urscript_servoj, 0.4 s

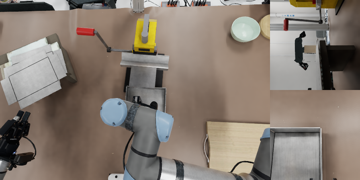R joints 22 -37 88 -110 97 166, 392 -22 82, 8 -23 -97, -99 7 -10, 36. L joints 0 -67 -119 -36 -341 -93, 382 458 163, 95 -32 -3, -3 1 -100, 35. Camera 318 -35 833, 23 5 -97, 0 -100 -5
servoj([0.3803, -0.6440, 1.5385, -1.9274, 1.6880, 2.8990]) # right
rq_move(151) # right
servoj([-0.0049, -1.1682, -2.0807, -0.6278, -5.9599, -1.6175]) # left
rq_move(153) # left

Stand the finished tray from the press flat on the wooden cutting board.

servoj([0.3764, -0.6456, 1.5238, -1.9101, 1.6810, 2.9070]) # right
rq_move(150) # right
rq_move(151) # left
